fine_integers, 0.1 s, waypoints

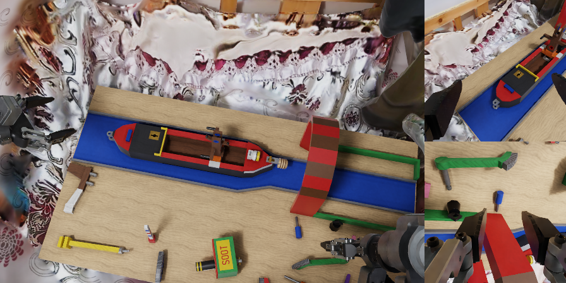R 332 -183 260, 26 37 -89, -15 93 34, 38. L 559 375 375, 51 -70 -50, -79 -62 7, 89. Camera 106 59 1290, 40 1 -92, 3 -100 0
33205,-18263,26042,-1422,28077,5249,3811,55935,37459,37477,21452,-9955,11920,8854

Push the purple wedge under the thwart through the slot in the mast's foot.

30979,-17395,24727,-3793,28343,4733,3728,55978,37489,37413,21452,-9975,11877,8880
